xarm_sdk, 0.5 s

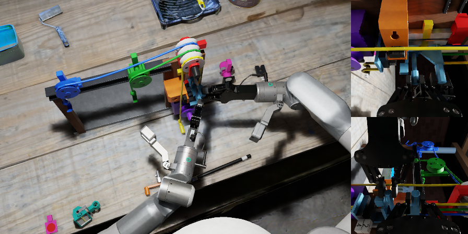R 478 -174 270, 29 96 1, -2 0 100, 15. L 469 -155 224, 83 -56 1, -2 0 100, 14. Camera 119 34 1067, 37 -12 -92, -31 -95 0
right.set_servo_cartesian([477.8, -173.7, 269.7, 89.5, 0.8, 162.9])
right.set_gripper_position(186)
left.set_servo_cartesian([468.7, -154.8, 224.0, 89.2, -0.7, 56.2])
left.set_gripper_position(166)

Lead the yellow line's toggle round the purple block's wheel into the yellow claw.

right.set_servo_cartesian([477.9, -172.6, 269.1, 89.5, 0.8, 162.9])
right.set_gripper_position(307)
left.set_servo_cartesian([469.7, -153.9, 225.1, 89.2, -0.8, 56.2])
left.set_gripper_position(281)
